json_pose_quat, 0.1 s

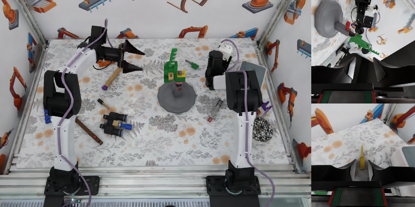R 594 -337 18, 84 -45 -31, -47 -88 1, 40. L 444 51 211, 1 -98 -20, 52 -17 84, 59. Camera -177 -3 948, 50 -1 -87, 0 -100 1
{"right": {"position": [0.594, -0.337, 0.018], "rotation": [0.146, 0.786, -0.194, 0.568], "gripper": 0.040}, "left": {"position": [0.444, 0.051, 0.211], "rotation": [0.611, 0.745, 0.210, -0.166], "gripper": 0.059}}

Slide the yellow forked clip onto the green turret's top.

{"right": {"position": [0.589, -0.336, 0.014], "rotation": [0.149, 0.797, -0.188, 0.554], "gripper": 0.039}, "left": {"gripper": 0.060}}
